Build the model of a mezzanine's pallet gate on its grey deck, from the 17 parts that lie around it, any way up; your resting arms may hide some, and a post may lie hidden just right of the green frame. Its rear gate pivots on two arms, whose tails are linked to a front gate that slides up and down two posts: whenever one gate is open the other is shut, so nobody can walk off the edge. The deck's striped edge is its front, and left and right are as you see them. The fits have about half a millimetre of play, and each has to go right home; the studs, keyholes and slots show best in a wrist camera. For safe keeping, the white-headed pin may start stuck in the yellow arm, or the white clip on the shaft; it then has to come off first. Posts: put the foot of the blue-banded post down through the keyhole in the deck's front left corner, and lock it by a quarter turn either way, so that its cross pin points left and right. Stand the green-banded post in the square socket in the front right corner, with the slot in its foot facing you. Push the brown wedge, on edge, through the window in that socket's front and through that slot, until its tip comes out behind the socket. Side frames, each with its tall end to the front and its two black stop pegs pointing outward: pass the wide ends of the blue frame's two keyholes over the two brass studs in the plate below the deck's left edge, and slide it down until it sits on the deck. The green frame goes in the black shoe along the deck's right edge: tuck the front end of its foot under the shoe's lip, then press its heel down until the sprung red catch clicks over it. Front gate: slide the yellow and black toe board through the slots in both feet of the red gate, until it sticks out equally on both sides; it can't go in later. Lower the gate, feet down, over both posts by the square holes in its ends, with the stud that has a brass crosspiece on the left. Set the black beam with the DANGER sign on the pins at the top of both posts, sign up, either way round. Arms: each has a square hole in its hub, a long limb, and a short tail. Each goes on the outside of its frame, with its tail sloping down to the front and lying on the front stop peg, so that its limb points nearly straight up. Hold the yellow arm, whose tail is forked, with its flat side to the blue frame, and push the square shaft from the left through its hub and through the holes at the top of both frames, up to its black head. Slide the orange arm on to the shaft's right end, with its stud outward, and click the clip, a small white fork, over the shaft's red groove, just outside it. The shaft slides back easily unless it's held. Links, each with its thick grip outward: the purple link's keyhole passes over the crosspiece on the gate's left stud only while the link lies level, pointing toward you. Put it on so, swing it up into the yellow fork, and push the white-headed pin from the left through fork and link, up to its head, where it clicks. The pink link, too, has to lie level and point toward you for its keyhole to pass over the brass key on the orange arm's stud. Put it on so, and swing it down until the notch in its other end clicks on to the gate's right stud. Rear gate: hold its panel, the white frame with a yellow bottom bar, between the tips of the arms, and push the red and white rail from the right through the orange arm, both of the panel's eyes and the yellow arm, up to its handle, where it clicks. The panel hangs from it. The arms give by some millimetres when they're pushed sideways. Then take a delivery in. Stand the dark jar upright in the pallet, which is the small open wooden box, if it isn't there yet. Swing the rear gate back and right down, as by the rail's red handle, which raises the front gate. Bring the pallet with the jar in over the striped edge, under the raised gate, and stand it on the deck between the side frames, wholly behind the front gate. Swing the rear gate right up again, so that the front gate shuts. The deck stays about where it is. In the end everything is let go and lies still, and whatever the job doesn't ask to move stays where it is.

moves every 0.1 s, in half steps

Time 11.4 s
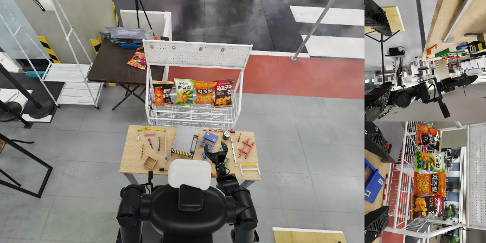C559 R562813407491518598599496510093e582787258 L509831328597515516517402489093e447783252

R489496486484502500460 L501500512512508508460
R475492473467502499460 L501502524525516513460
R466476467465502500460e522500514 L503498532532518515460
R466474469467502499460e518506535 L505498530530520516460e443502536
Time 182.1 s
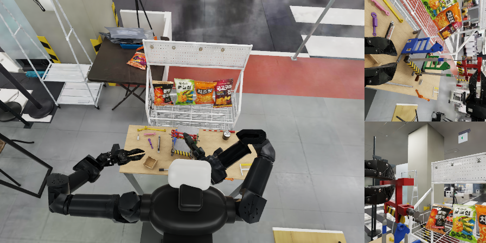C559 R509760388448497585500600503009e597709348 L448801374584541536540500408018e379719290

L492504502
L492504502
L492504502
L492504502
L492504502
L494504501
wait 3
R500504502
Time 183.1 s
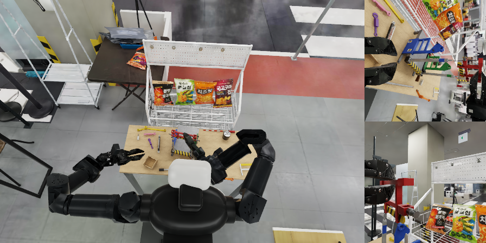C559 R509760388448497585500600503009e597709348 L447802374583542536540499408018e379719290

R499510504498500498492
R499514504
R497512505498500500492
R495514505
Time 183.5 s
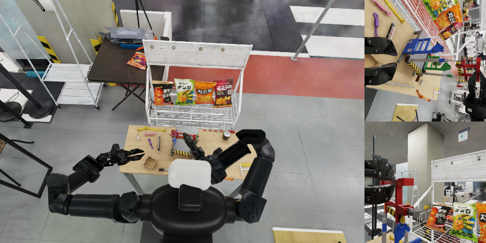C559 R509762389448498585500600502009e597710348 L447802374583542536540499408018e379719290

R497514505498502500492
R498508502
hold
hold
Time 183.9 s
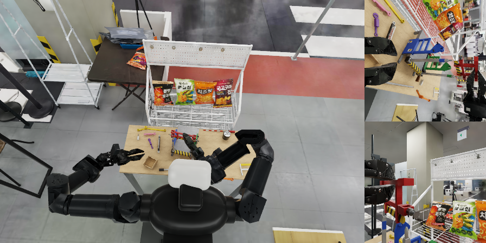C559 R509763389448499586499600501009e597711349 L447802374583542536540499408018e379719289

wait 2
R500502500500498498492
hold
R502502500
R500504498
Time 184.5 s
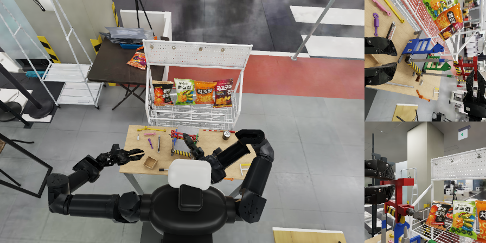C559 R509763389448499585500600501009e596710349 L447802374583542536540499408018e379719289

R500506498
R500508498
R500512500
R500514500
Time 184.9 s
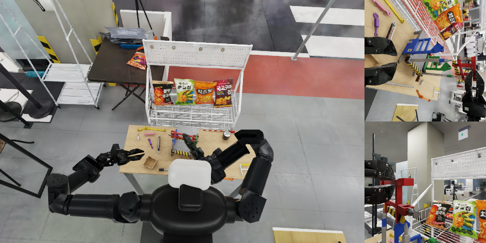C559 R508765389448499585500600501009e596711349 L447802374583542536540499408018e379719289

R500514500
R500514500
R500516498
R502514498
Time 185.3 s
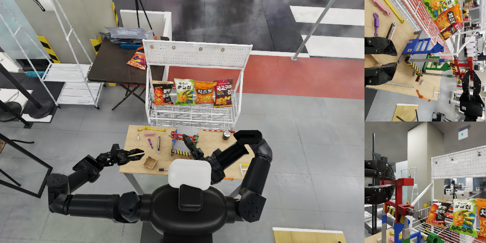C559 R508767389448499585500600501009e596713349 L447802374583542536540499408018e379719289

R502514500e506516499
R500514500e506518499
R504516499
R502512500
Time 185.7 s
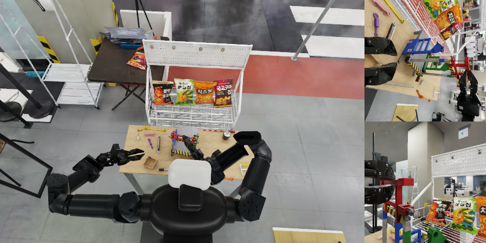C559 R508770389447499585500600501009e596716349 L447802374583542536540499408018e379719289

R500514502
R500514500
R500514498
R500516498
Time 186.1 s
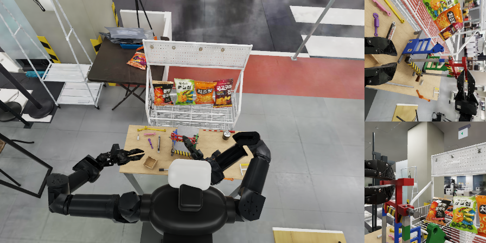C559 R508772389448499585500600501009e595718349 L447802374583542536540499408018e379719289

R502514500
R502514500
R500514500
R500514498
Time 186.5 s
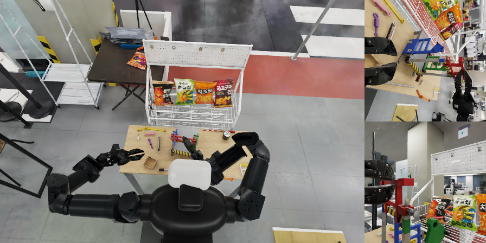C559 R509775389448499585500600501009e595720349 L447802374583542536540499408018e379719289

R500514498e505518497
R500516498e507518496
R504516501
R502514502
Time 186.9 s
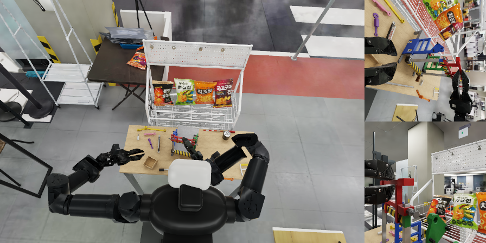C559 R508777389447499585500600501009e595722349 L447802374583542536540499408018e379719289

R502516500
R502514498
R500514498
R500514500
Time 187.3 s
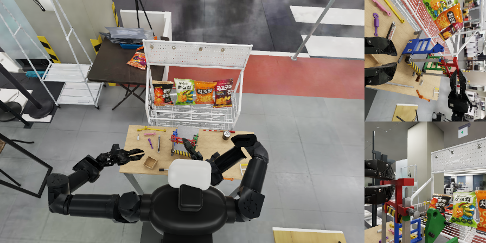C559 R509780389448499585500600501009e595724349 L447802374583542536540499408018e379719289

R500514500
R500508500
R500504498
hold
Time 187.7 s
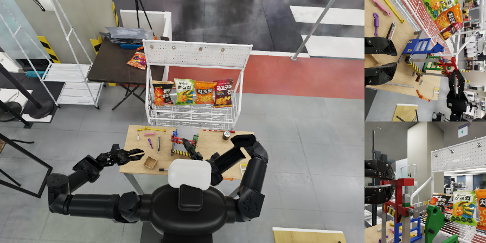C559 R509781389448499585500600501009e594725349 L447802374583542536540499408018e379719289

hold
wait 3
R500522500
R500544500
R504558499
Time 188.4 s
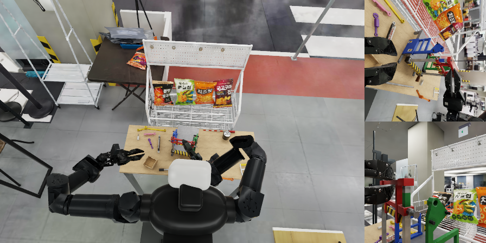C559 R508786389447499585500600501009e593728349 L447802374583542536540499408018e379719289

R504556499
R502556500
R502556500
R502558500
